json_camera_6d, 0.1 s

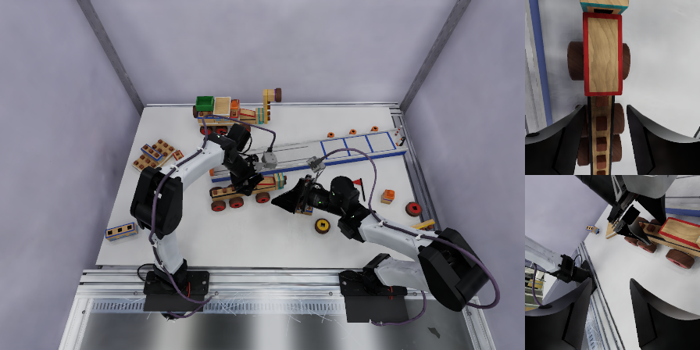R 50 70 866, -90 -27 34, 38 -13 91, 45. L -50 40 997, 49 46 75, 23 76 -61, 50. Camera 960, -2 -51 -86
{"right": {"position": [0.050, 0.070, 0.866], "rotation": [0.204, -0.953, -0.225, 0.384, -0.134, 0.914], "gripper": 0.045}, "left": {"position": [-0.050, 0.040, 0.997], "rotation": [0.845, -0.465, -0.266, 0.225, 0.759, -0.611], "gripper": 0.050}}

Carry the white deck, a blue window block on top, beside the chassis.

{"right": {"position": [0.050, 0.070, 0.866], "rotation": [0.205, -0.952, -0.227, 0.385, -0.135, 0.913], "gripper": 0.046}, "left": {"position": [-0.079, 0.002, 0.974], "rotation": [0.794, -0.590, -0.146, 0.414, 0.701, -0.580], "gripper": 0.050}}
